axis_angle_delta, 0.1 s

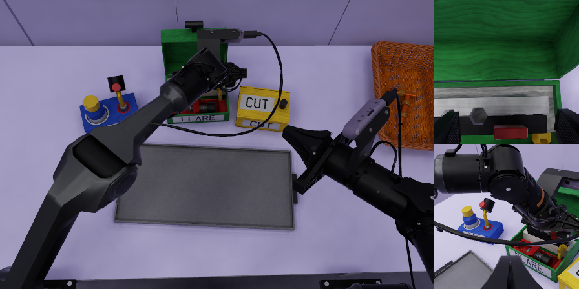R 260 -152 284, 64 72 -27, 70 -69 -18, 0. L 500 -18 83, 48 2 -88, 5 -100 0, 64. Camera -4 -6 855, 39 -4 -92, -1 -100 4

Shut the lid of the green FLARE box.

right position: 0.0 0.0 0.0; rotation: 0.07 0.99 -0.13 0.1
left position: 0.1 0.6 5.5; rotation: 0.06 -0.99 0.10 4.9; gripper: 6.6
